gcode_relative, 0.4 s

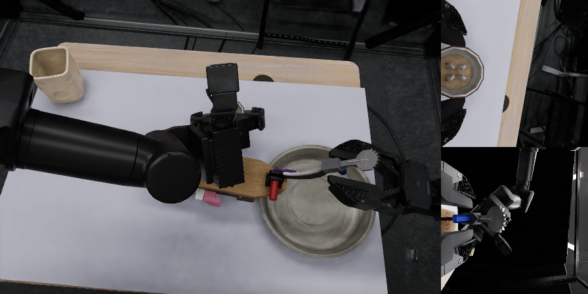R 375 -150 219, 9 95 29, 100 -10 0, 34. L 535 33 92, 69 2 -72, 12 -99 9, 72. Camera 155 21 759, 41 3 -91, 7 -100 0

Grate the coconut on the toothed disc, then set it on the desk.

T1 G91 G1 X-0.1 Y-7.9 Z-1.8 A0.0 B0.0 C0.0 S34.0
T2 G91 G1 X-12.1 Y0.1 Z14.3 A-3.8 B0.3 C-2.4 S30.7
